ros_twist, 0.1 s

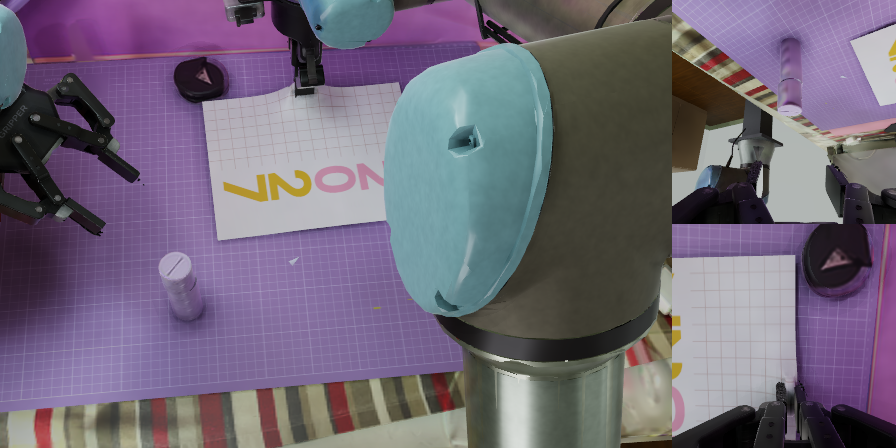R 637 -33 44, 1 0 -100, 100 10 1, 9. L 391 154 198, -43 -76 -49, 87 -49 1, 54. Camera 1 14 847, 48 -8 -88, -7 -100 5

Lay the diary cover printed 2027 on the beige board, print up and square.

right_twist: {linear: {x: 0.005, y: -0.006, z: -0.020}, angular: {x: -0.03, y: 0.02, z: -0.04}}
right_gripper: {position: 0.032}
left_twist: {linear: {x: 0.000, y: 0.000, z: 0.000}, angular: {x: 0.00, y: 0.00, z: 0.00}}
left_gripper: {position: 0.054}
